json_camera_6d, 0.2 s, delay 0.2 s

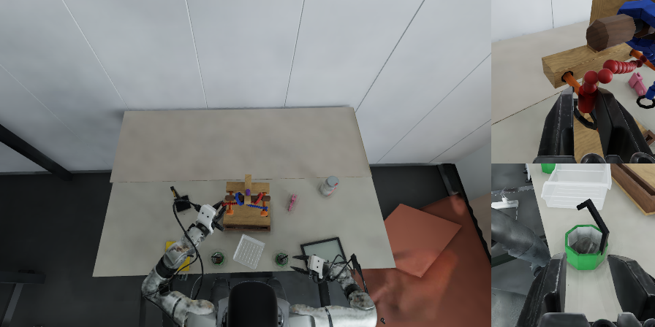R 186 378 991, -89 -5 46, 27 -86 43, 32. L -77 144 909, 53 -60 59, 84 48 -26, 12. Camera 1104, 1 -44 -90
{"right": {"position": [0.186, 0.378, 0.991], "rotation": [-0.367, -0.510, -0.778, 0.274, -0.858, 0.433], "gripper": 0.032}, "left": {"position": [-0.077, 0.144, 0.909], "rotation": [0.131, -0.634, -0.762, 0.837, 0.483, -0.257], "gripper": 0.012}}

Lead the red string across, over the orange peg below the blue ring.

{"right": {"position": [0.186, 0.378, 0.991], "rotation": [-0.366, -0.510, -0.778, 0.274, -0.858, 0.433], "gripper": 0.032}, "left": {"position": [-0.079, 0.153, 0.963], "rotation": [0.133, -0.651, -0.748, 0.851, 0.461, -0.250], "gripper": 0.000}}
